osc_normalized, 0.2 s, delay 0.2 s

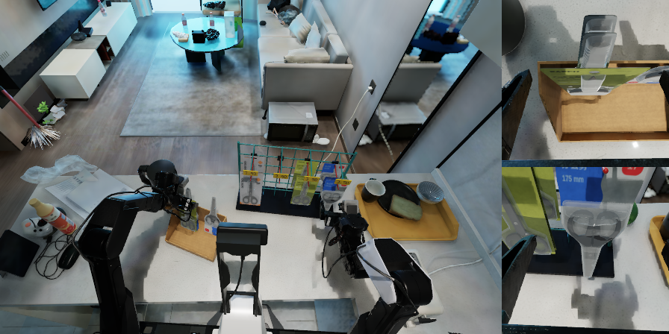R 407 -313 274, 94 -5 -33, -5 -100 0, 100. L 445 259 188, 53 -17 -83, -31 -95 0, 100. Camera -43 -19 1051, 62 2 -79, 6 -100 1

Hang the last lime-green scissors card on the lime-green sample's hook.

[0.000, 0.000, 0.000, 0.000, 0.000, 0.000, -0.99, -0.002, 0.004, 0.002, 0.000, 0.000, 0.000, -1.00]
